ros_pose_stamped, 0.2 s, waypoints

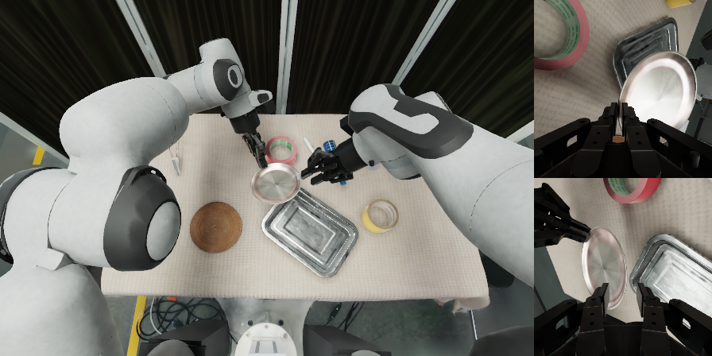R 482 -90 178, -15 64 -75, -15 -77 -63, 32. L 544 46 123, -57 -36 -74, -62 -41 67, 6. Camera 187 15 865, 38 2 -92, 5 -100 0
right_pose: {position: {x: 0.4815, y: -0.0896, z: 0.1780}, orientation: {x: -0.935, y: 0.045, z: 0.097, w: 0.339}}
right_gripper: {position: 0.0316}
left_pose: {position: {x: 0.5437, y: 0.0460, z: 0.1234}, orientation: {x: 0.821, y: -0.442, z: -0.175, w: 0.315}}
left_gripper: {position: 0.0062}

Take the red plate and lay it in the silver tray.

right_pose: {position: {x: 0.4810, y: -0.0776, z: 0.1520}, orientation: {x: -0.936, y: 0.041, z: 0.111, w: 0.333}}
right_gripper: {position: 0.0317}
left_pose: {position: {x: 0.5440, y: 0.0462, z: 0.1235}, orientation: {x: 0.821, y: -0.446, z: -0.173, w: 0.312}}
left_gripper: {position: 0.0000}
